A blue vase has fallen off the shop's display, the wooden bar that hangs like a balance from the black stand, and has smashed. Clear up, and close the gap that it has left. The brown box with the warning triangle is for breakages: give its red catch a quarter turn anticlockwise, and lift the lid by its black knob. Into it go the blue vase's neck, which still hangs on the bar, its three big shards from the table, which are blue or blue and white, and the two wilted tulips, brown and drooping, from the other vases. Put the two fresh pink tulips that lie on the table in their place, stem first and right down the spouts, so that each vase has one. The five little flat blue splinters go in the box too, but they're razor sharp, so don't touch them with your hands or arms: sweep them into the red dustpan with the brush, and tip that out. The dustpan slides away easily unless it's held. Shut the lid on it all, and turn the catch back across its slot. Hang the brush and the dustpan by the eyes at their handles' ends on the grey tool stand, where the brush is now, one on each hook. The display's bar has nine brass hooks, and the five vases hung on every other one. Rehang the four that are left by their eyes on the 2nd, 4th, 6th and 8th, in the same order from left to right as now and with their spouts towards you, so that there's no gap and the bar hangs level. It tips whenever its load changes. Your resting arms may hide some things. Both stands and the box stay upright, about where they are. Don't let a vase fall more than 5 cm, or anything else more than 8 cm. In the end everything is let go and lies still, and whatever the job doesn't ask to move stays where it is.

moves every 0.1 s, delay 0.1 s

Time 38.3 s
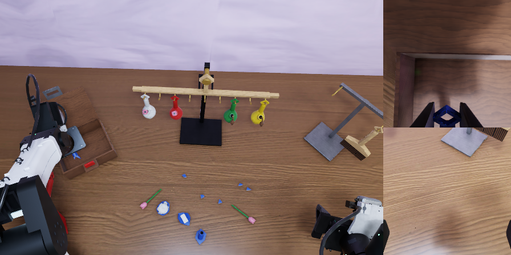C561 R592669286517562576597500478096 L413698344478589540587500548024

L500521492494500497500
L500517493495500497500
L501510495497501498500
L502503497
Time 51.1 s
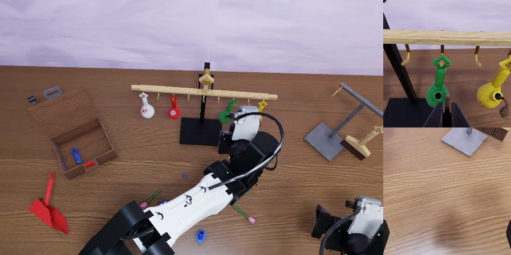C561 R592669286517562576597500478096 L536661345506535593600500493010

L498504499
L499505500
L500503500
hold
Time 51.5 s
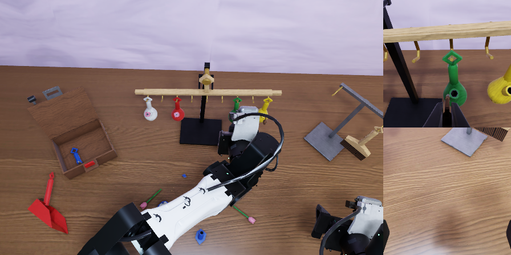C561 R592669286517562576597500478096 L536662344506536593600501494010

hold
hold
hold
hold
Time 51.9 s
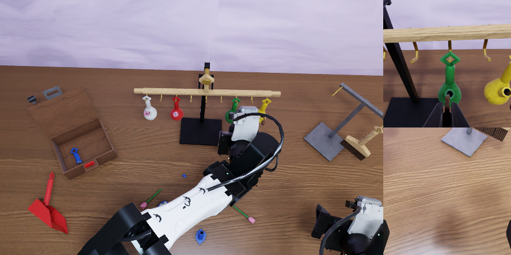C561 R592669286517562576597500478096 L536662344506536593600501494010

hold
hold
hold
hold
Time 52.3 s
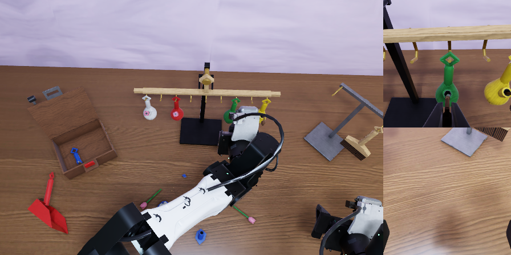C561 R592669286517562576597500478096 L536662344506536593600501494010

hold
hold
hold
hold
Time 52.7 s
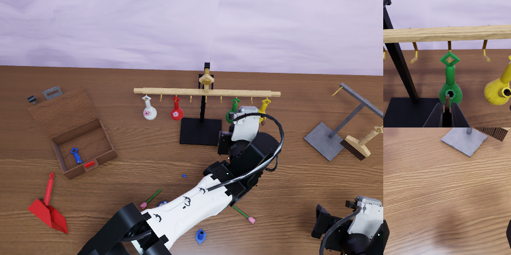C561 R592669286517562576597500478096 L536662344506536593600501494010

hold
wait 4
L500499487
L499497474
L490497463499499500500
